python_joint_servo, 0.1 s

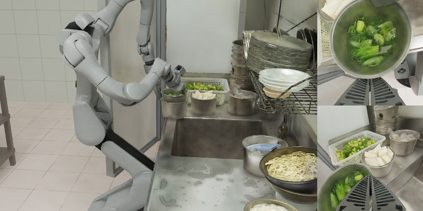R joints -43 -1 -59 -94 67 -56 -26, 469 345 160, 34 72 -61, 82 -54 -19, 2. L joints -57 -2 -156 -149 -153 -22 1, 317 400 103, 21 20 -96, -15 -96 -23, 0. Camera 528 -1768 851, -9 93 -34, 99 10 0
right.servo_j([-0.746, -0.025, -1.028, -1.647, 1.163, -0.979, -0.457])
right.gripper.move(0.002)
left.servo_j([-0.990, -0.034, -2.716, -2.608, -2.674, -0.391, 0.023])
left.gripper.move(0.000)

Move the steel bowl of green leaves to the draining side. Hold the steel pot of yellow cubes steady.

right.servo_j([-0.724, -0.001, -0.976, -1.670, 1.223, -1.043, -0.512])
right.gripper.move(0.000)
left.servo_j([-0.991, -0.034, -2.721, -2.602, -2.679, -0.384, 0.022])
